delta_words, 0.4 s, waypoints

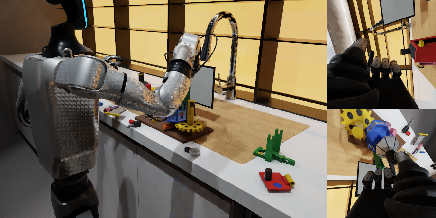R 37 203 870, -46 87 16, -37 -3 -93, 24, tips -5 -77 141, -4 -116 143, 3 -82 91, 19 -84 92, 32 -91 85. L -166 173 1049, 93 -34 -16, 9 -21 97, 25, tips -3 83 138, -2 122 140, 6 89 85, 19 95 84, 32 100 78. Camera 378, 0 33 94, 100 0 0

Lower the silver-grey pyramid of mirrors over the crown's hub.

R right 4 up 4 near 6 tipaway 2 close 24t500500500 L left 1 down 1 tipaway 0 open 3t500501500i500499500m500500500r500500500
